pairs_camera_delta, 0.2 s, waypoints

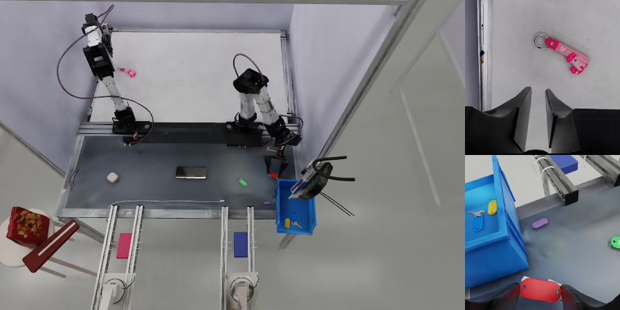R 201 87 1459, -26 97 -1, -92 -25 30, 48. L -690 -560 1686, -7 5 100, 98 -16 8, 16. Camera 1406, 0 -45 -89

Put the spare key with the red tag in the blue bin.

R: position x=+0 y=-2 z=-2 rotation rx=+0.0 ry=-0.1 rz=-0.2 grip=-45 | L: position x=+0 y=+0 z=+0 rotation rx=-0.1 ry=+0.0 rz=+0.0 grip=+1
